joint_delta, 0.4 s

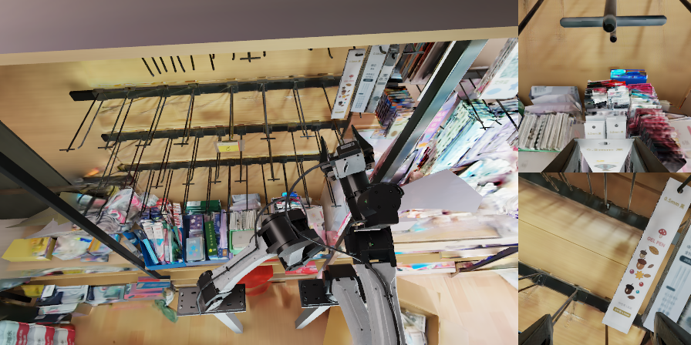R joints 0 32 48 2 -10 -23, 245 -161 953, 94 18 30, 4 -91 42, 67. L joints -67 143 49 44 -60 -46, 280 -93 402, 92 6 -38, 5 -100 -2, 33. Camera -159 31 1420, 56 -1 -83, -6 -100 -2

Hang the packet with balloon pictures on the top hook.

R510472464492466419501 L493308402432542453495
